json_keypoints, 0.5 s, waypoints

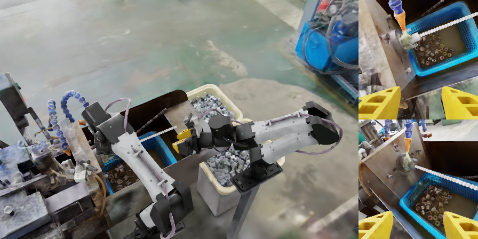R 195 22 196, 62 72 -31, 63 -70 -34, 52. L 231 248 280, 46 -8 -89, -35 -93 -10, 43. Camera -367 354 1105, 55 -33 -77, -51 -86 1
{"right": {"points": [120.2, -63.7, 232.8, 172.3, 47.5, 207.8, 217.9, -2.6, 183.6]}, "left": {"points": [175.7, 257.6, 385.9, 219.6, 219.2, 276.5, 241.6, 277.4, 282.8]}}

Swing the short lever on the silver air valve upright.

{"right": {"points": [120.2, -63.6, 232.8, 172.5, 47.4, 207.8, 217.7, -2.3, 183.8]}, "left": {"points": [119.4, 297.3, 387.6, 197.3, 275.5, 293.6, 190.9, 337.9, 294.7]}}
